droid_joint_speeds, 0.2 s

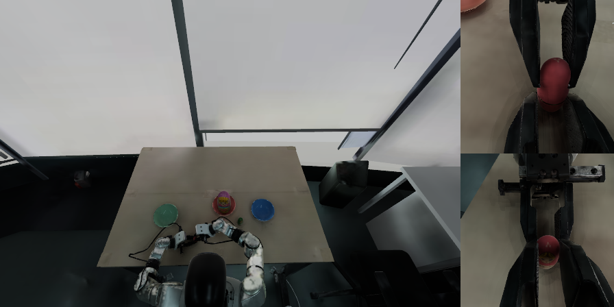R joints -69 -17 71 32 40 5 49, 257 112 39, -20 81 -55, 97 24 -1, 17. L joints -17 50 -22 24 -30 -16 -65, 255 121 14, 23 -90 -37, -97 -26 2, 19. Camera -46 -45 1077, 65 -2 -76, -1 -100 2

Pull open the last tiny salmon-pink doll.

[-0.09, -0.05, -0.03, -0.13, 0.08, 0.17, 0.01, 0.98, 0.05, 0.03, 0.01, -0.08, -0.01, 0.01, 0.05, 0.91]
